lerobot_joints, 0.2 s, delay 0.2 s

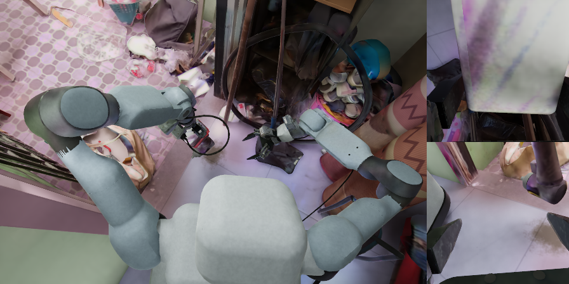R joints 2 39 -61 83 49 1 -65, 385 -61 326, -27 81 -53, 96 21 -18, 91. L joints -78 -66 131 -114 49 -30 -2, 425 143 412, 13 -17 -98, 67 74 -4, 78. Camera 3 53 1427, 35 2 -94, 7 -100 1
{"right_j1.pos": 1.7, "right_j2.pos": 38.8, "right_j3.pos": -61.1, "right_j4.pos": 82.8, "right_j5.pos": 49.5, "right_j6.pos": 1.1, "right_j7.pos": -65.4, "right_grip.pos": 90, "left_j1.pos": -78.3, "left_j2.pos": -65.8, "left_j3.pos": 131.5, "left_j4.pos": -113.7, "left_j5.pos": 49.4, "left_j6.pos": -29.9, "left_j7.pos": -1.8, "left_grip.pos": 77}

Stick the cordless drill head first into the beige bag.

{"right_j1.pos": 1.6, "right_j2.pos": 38.5, "right_j3.pos": -61.9, "right_j4.pos": 82.4, "right_j5.pos": 48.3, "right_j6.pos": 0.4, "right_j7.pos": -64.9, "right_grip.pos": 90, "left_j1.pos": -84.6, "left_j2.pos": -68.7, "left_j3.pos": 136.5, "left_j4.pos": -114.0, "left_j5.pos": 32.2, "left_j6.pos": -29.5, "left_j7.pos": 8.0, "left_grip.pos": 36}
